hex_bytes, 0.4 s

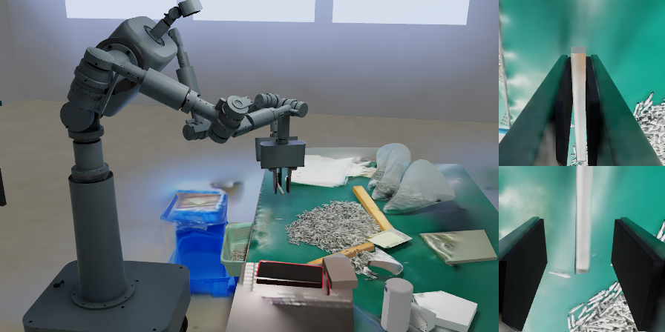R 116 734 1771, -1 100 0, 99 1 16, 40. L 107 743 1848, 4 95 -30, 99 1 14, 7. Camera 821, 0 34 94, 100 0 0

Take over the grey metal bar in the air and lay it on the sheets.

4EE6D463A8007FC8028EE9949137947ED80A7FAFFF
